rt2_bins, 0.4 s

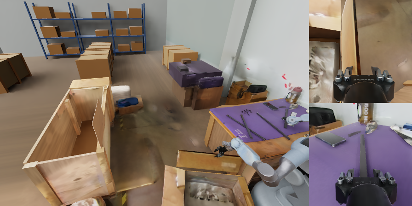R 566 -480 640, 54 -68 -49, -78 -62 0, 55. L 399 553 488, 37 31 -88, 88 -41 23, 56. Camera -421 1371 1718, 83 -18 -53, -22 -98 0

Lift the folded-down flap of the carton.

0 129 128 128 128 128 127 255 129 127 154 128 128 128 119
